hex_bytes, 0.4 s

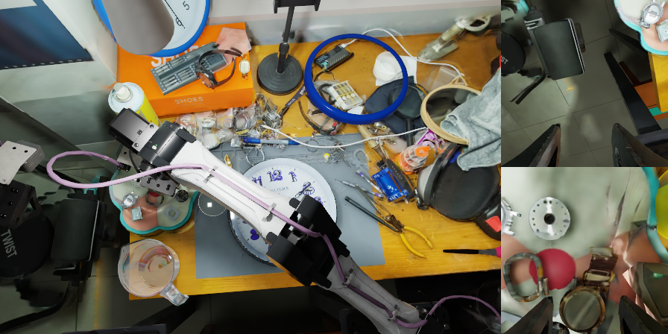R -186 713 188, -27 96 7, 30 1 96, 44. L -386 572 94, 0 100 -1, 96 0 -27, 35. Camera 760, 0 96 28, 100 0 0

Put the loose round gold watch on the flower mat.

75A83D5E88018207FB9208008008008008008009C2
